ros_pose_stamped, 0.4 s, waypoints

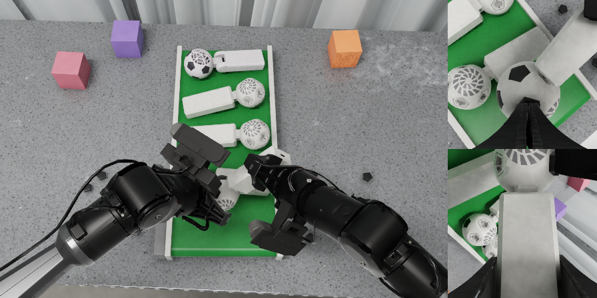R 266 -50 212, 62 49 -61, 5 75 66, 44. L 234 36 175, 31 -39 -87, -59 -80 15, 3. Camera -1 0 850, 42 2 -91, 3 -100 -1
right_pose: {position: {x: 0.2656, y: -0.0502, z: 0.2123}, orientation: {x: 0.137, y: 0.886, z: 0.323, w: 0.302}}
right_gripper: {position: 0.0439}
left_pose: {position: {x: 0.2336, y: 0.0355, z: 0.1753}, orientation: {x: 0.923, y: -0.283, z: 0.213, w: 0.148}}
left_gripper: {position: 0.0029}

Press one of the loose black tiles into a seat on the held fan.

right_pose: {position: {x: 0.2660, y: -0.0492, z: 0.2148}, orientation: {x: 0.141, y: 0.883, z: 0.332, w: 0.301}}
right_gripper: {position: 0.0000}
left_pose: {position: {x: 0.2318, y: 0.0374, z: 0.1793}, orientation: {x: 0.921, y: -0.285, z: 0.219, w: 0.150}}
left_gripper: {position: 0.0013}
